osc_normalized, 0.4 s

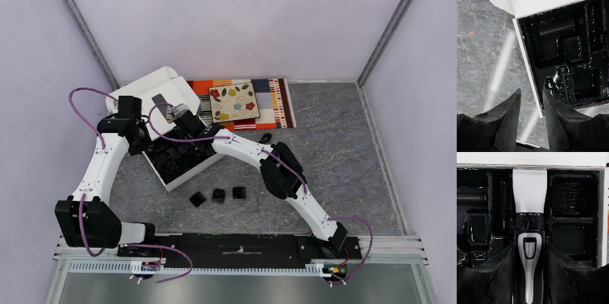R 381 183 82, 59 45 -67, 60 -80 0, 34. L 295 320 163, 45 19 -87, 39 -92 -1, 25. Camera -165 -4 944, 49 4 -87, 1 -100 -3

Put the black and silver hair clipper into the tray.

[0.000, -0.002, 0.002, -0.007, -0.003, 0.001, 1.00, 0.000, 0.000, 0.000, 0.000, 0.000, 0.000, 0.41]
